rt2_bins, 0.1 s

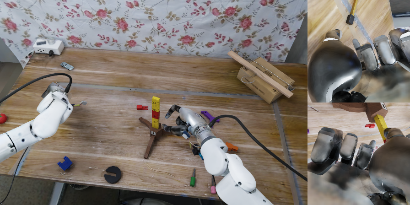R 510 -50 144, 27 82 -50, -95 31 0, 28, tips 31 -139 245, 31 -177 244, 29 -143 144, 51 -138 138, 63 -148 117. L 578 399 75, -12 58 -81, 97 23 2, 33, tips -44 148 230, -43 190 229, -14 157 133, 6 159 130, 23 168 117. Camera 36 -36 891, 60 4 -80, 6 -100 0

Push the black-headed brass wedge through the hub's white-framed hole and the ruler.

0 128 128 128 128 128 128 174 128 128 128 128 128 128 128 128 128 128 128 128 128 128 128 130 137 120 133 130 133 158 128 128 128 128 128 128 128 128 128 128 128 128 128 128 128
